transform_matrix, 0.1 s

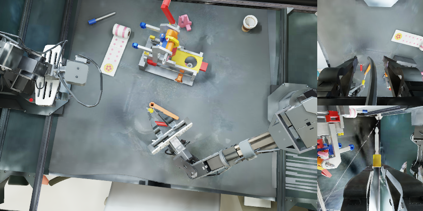R -74 49 154, 74 65 -17, -66 75 1, 12. L -37 284 245, 1 -23 -97, 100 1 0, 48. Camera -196 22 919, 19 1 -98, 9 -100 1
right matrix: -0.135 -0.659 0.739 -0.074 -0.107 0.752 0.651 0.049 -0.985 0.009 -0.172 0.154; gripper: 0.012
left matrix: -0.014 1.000 0.006 -0.037 0.973 0.015 -0.232 0.284 -0.232 0.002 -0.973 0.245; gripper: 0.048

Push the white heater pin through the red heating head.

right matrix: 0.016 -0.673 0.739 -0.061 -0.221 0.719 0.659 0.047 -0.975 -0.173 -0.137 0.157; gripper: 0.000
left matrix: -0.014 1.000 0.006 -0.037 0.973 0.015 -0.232 0.284 -0.232 0.003 -0.973 0.245
